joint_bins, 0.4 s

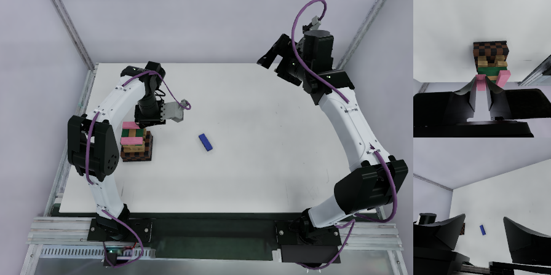R joints 12 89 91 -29 -6 34, 444 -175 327, 84 28 -46, 0 -85 -53, 92. L joints -16 107 93 -74 -2 72, 345 251 137, 2 2 -100, -100 -5 -3, 23. Camera -157 15 945, 49 1 -87, 2 -100 -1

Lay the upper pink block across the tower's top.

128 128 128 128 128 128 255 128 128 125 131 127 127 20
